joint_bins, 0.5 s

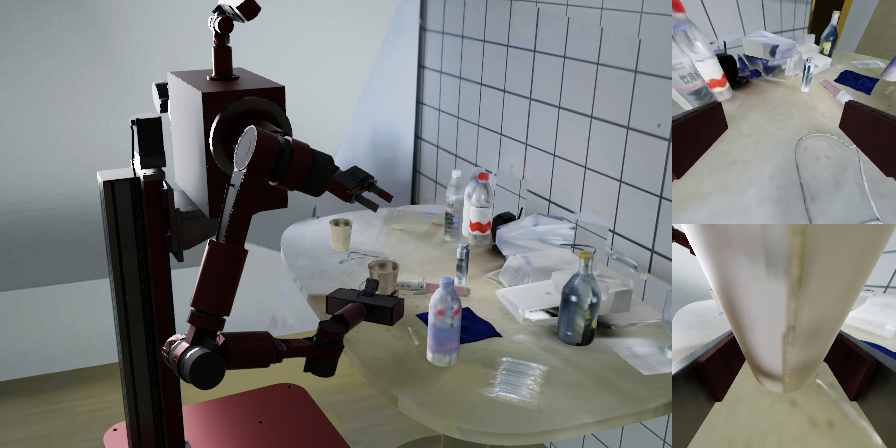R joints 65 -76 -91 -103 106 35 -102, 329 -221 99, 76 64 -14, 65 -76 2, 59. L joints -95 -66 124 -124 -34 46 10, 554 209 165, 56 -73 -40, -79 -61 0, 92. Torso joints 565. Base. Head 0 49. Camera -448 -1630 860, 40 85 -34, 91 -42 0

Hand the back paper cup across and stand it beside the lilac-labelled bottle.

92 111 181 143 185 147 71 159 116 85 108 166 183 126 104 255 128 128 128 128 128 128
